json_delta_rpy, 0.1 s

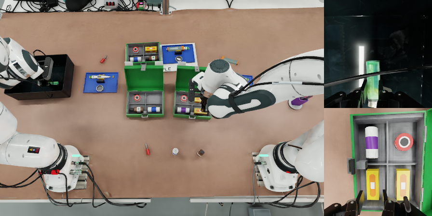R 259 -182 80, -7 0 -100, 99 -9 -7, 37. L 437 698 22, -2 -2 -100, -100 -4 2, 22. Camera -99 25 1034, 35 1 -94, 0 -100 -1

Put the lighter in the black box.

{"left": {"grip": 0.00}}
